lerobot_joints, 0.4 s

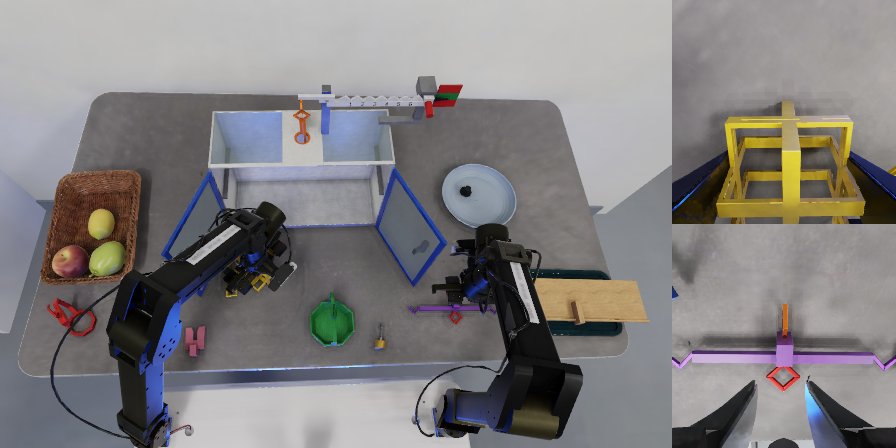R joints -11 85 61 -64 0 -11, 243 -350 88, -2 0 -100, -1 -100 0, 31. L joints -31 117 86 -59 -3 97, 330 109 38, 0 2 -100, -78 63 2, 70. Camera 7 -18 1002, 42 -6 -91, -3 -100 5
{"right_j1.pos": -11.5, "right_j2.pos": 84.9, "right_j3.pos": 60.5, "right_j4.pos": -64.0, "right_j5.pos": -0.4, "right_j6.pos": -10.8, "right_grip.pos": 36, "left_j1.pos": -31.2, "left_j2.pos": 116.7, "left_j3.pos": 86.5, "left_j4.pos": -58.6, "left_j5.pos": -2.6, "left_j6.pos": 97.4, "left_grip.pos": 82}

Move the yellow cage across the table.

{"right_j1.pos": -11.5, "right_j2.pos": 84.9, "right_j3.pos": 60.5, "right_j4.pos": -64.0, "right_j5.pos": -0.4, "right_j6.pos": -10.8, "right_grip.pos": 37, "left_j1.pos": -31.1, "left_j2.pos": 117.0, "left_j3.pos": 86.2, "left_j4.pos": -58.5, "left_j5.pos": -2.1, "left_j6.pos": 97.5, "left_grip.pos": 40}
